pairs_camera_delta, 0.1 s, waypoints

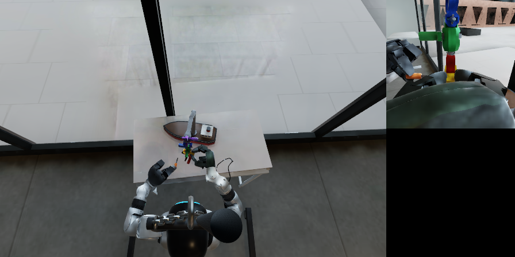R -3 122 929, -94 -29 15, 33 -85 41, 10, tips -28 78 129, -22 89 127, -57 44 58. L -91 185 927, 79 -32 52, 40 -37 -84, 10, tips 21 70 119, 21 82 123, 50 34 46. Camera 1100, 1 -42 -91

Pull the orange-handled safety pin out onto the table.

R: position x=+0 y=+0 z=+0 rotation rx=-0.4 ry=+0.0 rz=-0.4 grip=-10 thumb thumb_x=+0 thumb_y=+0 thumb_z=+0 index index_x=+0 index_y=+0 index_z=+0 | L: position x=-11 y=+1 z=+26 rotation rx=+0.3 ry=-15.4 rz=+3.6 grip=-10 thumb thumb_x=+0 thumb_y=+0 thumb_z=+0 index index_x=+0 index_y=+0 index_z=+0
